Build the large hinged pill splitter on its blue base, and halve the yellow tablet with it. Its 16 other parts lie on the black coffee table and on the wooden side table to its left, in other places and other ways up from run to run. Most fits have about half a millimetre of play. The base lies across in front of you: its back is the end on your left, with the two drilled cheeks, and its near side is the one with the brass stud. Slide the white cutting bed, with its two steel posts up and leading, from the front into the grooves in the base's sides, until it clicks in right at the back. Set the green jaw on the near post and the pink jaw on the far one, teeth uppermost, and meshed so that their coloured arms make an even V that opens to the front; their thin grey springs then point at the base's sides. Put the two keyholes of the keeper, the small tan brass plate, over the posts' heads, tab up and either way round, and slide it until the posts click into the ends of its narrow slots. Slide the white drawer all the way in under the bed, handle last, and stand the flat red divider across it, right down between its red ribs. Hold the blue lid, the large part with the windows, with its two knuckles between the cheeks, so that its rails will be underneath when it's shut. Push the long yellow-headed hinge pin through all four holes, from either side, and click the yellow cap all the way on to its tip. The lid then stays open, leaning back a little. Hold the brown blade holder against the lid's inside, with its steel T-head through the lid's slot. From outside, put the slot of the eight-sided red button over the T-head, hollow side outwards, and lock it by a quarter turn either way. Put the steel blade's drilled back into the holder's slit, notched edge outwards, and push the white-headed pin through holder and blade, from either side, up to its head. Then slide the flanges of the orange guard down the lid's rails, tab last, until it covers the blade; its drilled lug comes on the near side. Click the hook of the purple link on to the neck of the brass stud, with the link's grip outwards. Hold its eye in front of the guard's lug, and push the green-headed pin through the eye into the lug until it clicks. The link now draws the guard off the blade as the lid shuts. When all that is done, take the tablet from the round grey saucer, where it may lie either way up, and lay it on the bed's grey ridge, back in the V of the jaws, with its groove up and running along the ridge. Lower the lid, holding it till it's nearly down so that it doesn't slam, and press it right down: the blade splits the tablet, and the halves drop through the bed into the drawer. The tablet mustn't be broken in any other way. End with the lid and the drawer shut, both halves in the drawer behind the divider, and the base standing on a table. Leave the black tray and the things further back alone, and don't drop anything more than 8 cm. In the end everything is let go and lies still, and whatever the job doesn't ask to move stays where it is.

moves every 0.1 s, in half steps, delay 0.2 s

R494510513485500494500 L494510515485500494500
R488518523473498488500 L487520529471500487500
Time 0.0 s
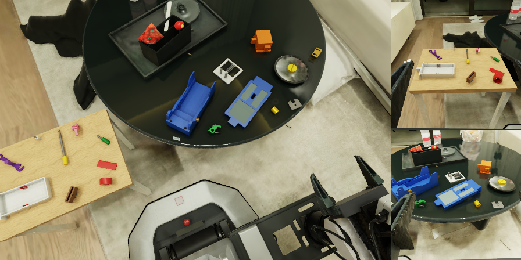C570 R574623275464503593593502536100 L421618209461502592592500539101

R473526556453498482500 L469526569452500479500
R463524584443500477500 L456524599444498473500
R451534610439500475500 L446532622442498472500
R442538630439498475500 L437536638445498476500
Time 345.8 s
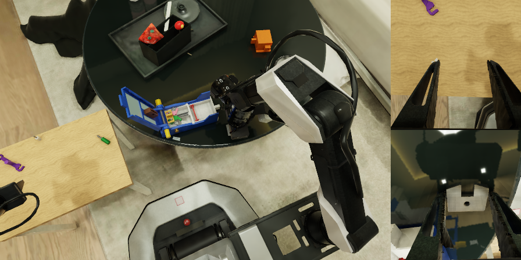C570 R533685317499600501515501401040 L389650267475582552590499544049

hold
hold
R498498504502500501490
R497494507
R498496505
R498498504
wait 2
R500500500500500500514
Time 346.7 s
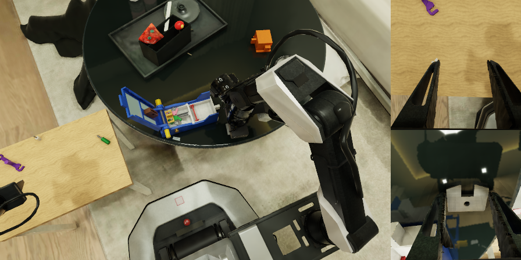C570 R532685318499600501515501401040 L389650267475582552590499544049

R500500500500500500512
R500500500500500500508
hold
hold
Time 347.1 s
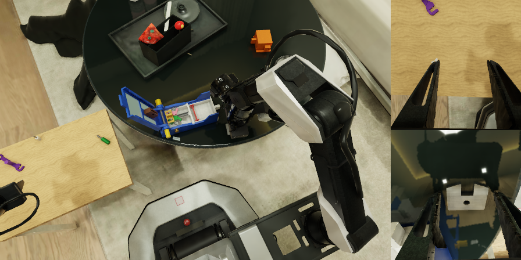C570 R532685318499600501515501401051 L389650267475582552590499544049

hold
R500484500
R498470499
R497460501
R497456503
R497456501
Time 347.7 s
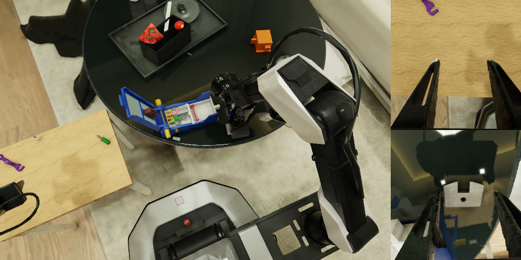C570 R533682318500600500515500401051 L389650267475582552590499544049

R497458501
R495472502
R495488502
hold
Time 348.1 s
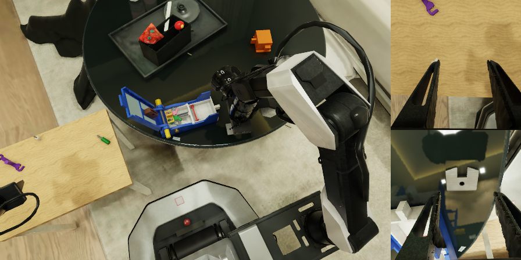C570 R533675318500600500516500401051 L389650267475582552590499544049

hold
hold
R505498493496484505507
R511496490492468508507
R514494489492452514500
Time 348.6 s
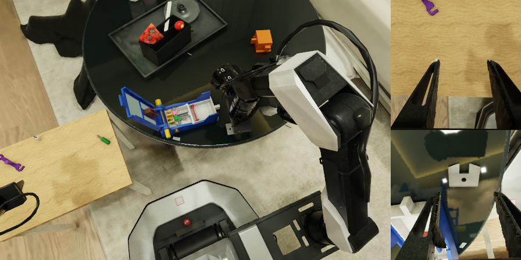C570 R532674318498600500521501402053 L389650267475582552590499544049

R513494490491438520500
R514494493494434524500
R514496493496436524500
R511496494499436526500
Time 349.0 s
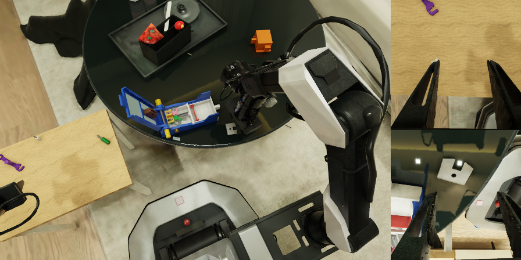C570 R534673316489599493556500417057 L389650267475582552590499544049

R511498496502436529500
R511502496504438530500
R513506495506440531500
R511506496511440533500
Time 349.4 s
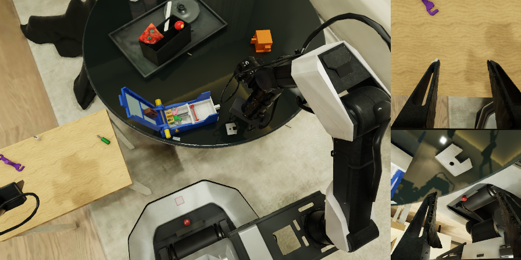C570 R536672315475595484588516455057 L389650267475582552590499544049

R511506496513442534500
R510506498517444536500
R511508500521446538500
R511508500525448537500
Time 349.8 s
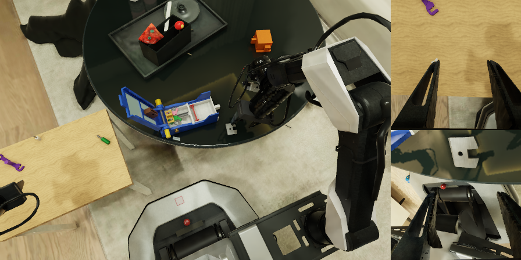C570 R537671315460589478591541502057 L389650267475582552590499544049

R512510503529450539500
R512510503531452538500
R512512503534454537500
R512512503538456539500
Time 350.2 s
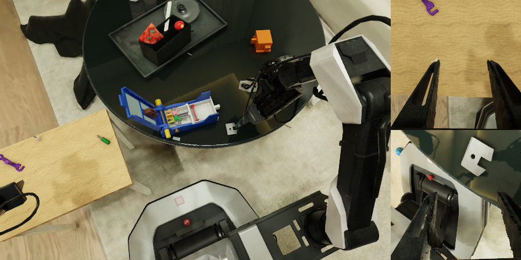C570 R539672315445580477566559547057 L389650267475582552590499544049

R513514506539458539500
R515516505543464537500
R515516505546466536500
R516516503548466534500
